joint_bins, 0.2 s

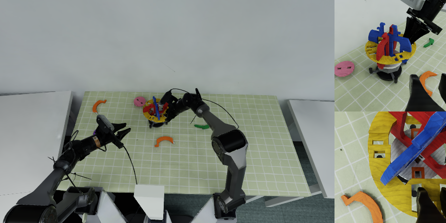R joints 26 113 -88 25 47 -52, 408 -35 123, 24 45 -86, 89 -46 0, 17. L joints 0 60 -24 85 -44 -64, 265 146 212, 65 -68 -35, -73 -69 -1, 26. Camera -128 -32 944, 55 0 -83, 3 -100 2

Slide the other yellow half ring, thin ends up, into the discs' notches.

130 131 123 127 129 131 0 128 128 128 128 128 128 64
